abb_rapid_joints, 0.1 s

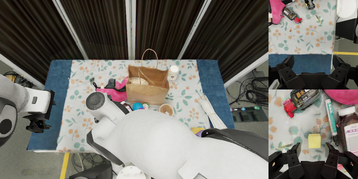R joints 30 16 14 -137 -8 153 -13, 355 105 77, 0 1 -100, 32 -95 -1, 54. L joints 3 -39 7 -155 5 116 51, 329 307 302, 0 0 -100, -100 0 0, 85. Camera 200 -37 872, 38 1 -92, 0 -100 -2
T_ROB_R: MoveAbsJ [29.6,16.0,14.3,-137.3,-8.2,152.8,-13.0], vmax, fine, tool0;
T_ROB_R: g_MoveTo 54.1;
T_ROB_L: MoveAbsJ [2.9,-39.4,6.8,-155.1,4.7,115.5,50.7], vmax, fine, tool0;
T_ROB_L: g_MoveTo 84.8;

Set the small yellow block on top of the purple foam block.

T_ROB_R: MoveAbsJ [29.5,15.8,14.4,-137.7,-8.1,152.8,-13.1], vmax, fine, tool0;
T_ROB_R: g_MoveTo 54.4;
T_ROB_L: g_MoveTo 85.0;
